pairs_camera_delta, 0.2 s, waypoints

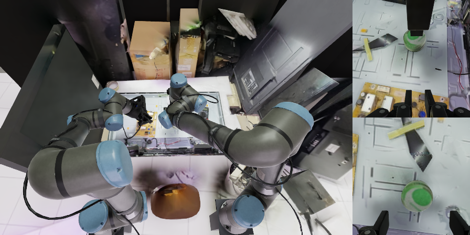R 1 0 1129, -2 52 85, 99 -12 10, 76. L -149 12 1104, 55 36 75, 16 84 -52, 19. Camera 1106, 2 -53 -85

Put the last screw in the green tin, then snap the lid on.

R: position x=+0 y=-14 z=-23 rotation rx=+0.0 ry=-0.1 rz=+0.1 grip=+1 | L: rotation rx=+0.0 ry=+0.1 rz=+0.0
